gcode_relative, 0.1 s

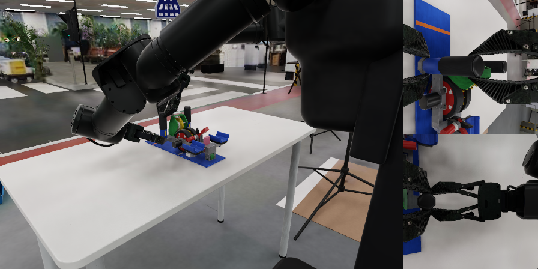R 516 69 144, 0 49 -87, 100 -1 0, 27. L 516 82 54, 0 -90 -44, -100 0 0, 28. Camera -232 644 403, 65 -68 -34, -72 -70 0

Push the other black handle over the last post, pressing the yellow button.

T1 G91 G1 X0.4 Y-0.2 Z-0.2 A-0.2 B-0.1 C-0.1 S0.0
T2 G91 G1 X-0.1 Y-0.3 Z0.6 A0.0 B0.0 C0.0 S38.3
